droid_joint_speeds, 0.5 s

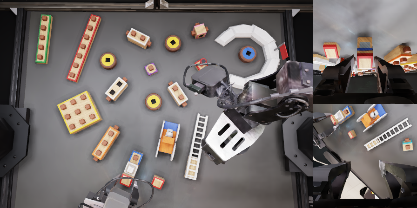R joints -10 -8 14 19 75 37, -12 -120 238, -30 25 -92, 58 -72 -38, 50. L joints -37 27 13 44 72 -128, -114 81 51, 65 -25 -71, 37 93 1, 39. Camera 3 0 712, 14 0 -99, 0 -100 0

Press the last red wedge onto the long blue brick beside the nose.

[0.01, -0.32, 0.16, -0.19, 0.07, -0.32, 0.11, 0.03, -0.06, -0.31, -0.35, 0.26, 0.35, 0.10]
